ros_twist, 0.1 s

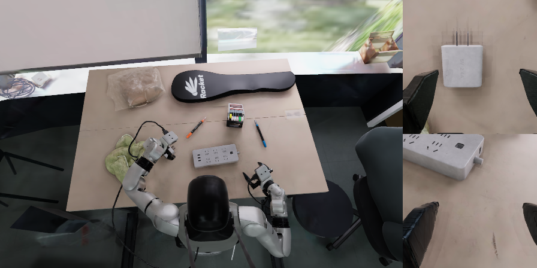R 218 -212 46, 75 43 -50, 52 -86 5, 82. L 318 174 60, 15 -24 -96, -78 -63 4, 78. Camera -29 13 1066, 39 0 -92, -4 -100 -2

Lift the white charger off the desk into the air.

right_twist: {linear: {x: 0.000, y: 0.000, z: 0.000}, angular: {x: 0.00, y: 0.00, z: 0.00}}
right_gripper: {position: 0.082}
left_twist: {linear: {x: 0.025, y: 0.005, z: -0.020}, angular: {x: 0.30, y: 0.18, z: -0.08}}
left_gripper: {position: 0.077}
